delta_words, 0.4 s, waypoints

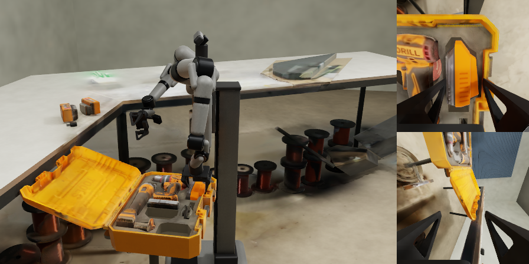R -305 725 1998, -16 35 -92, -17 -93 -32, 89. L -3 836 1634, 6 94 34, 99 0 -17, 75. Base. Camera 1728, 0 34 94, 100 0 0

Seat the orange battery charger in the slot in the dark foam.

R right 0 tipaway 0 open 1 L right 4 up 55 tipaway 0 open 12 B500500500
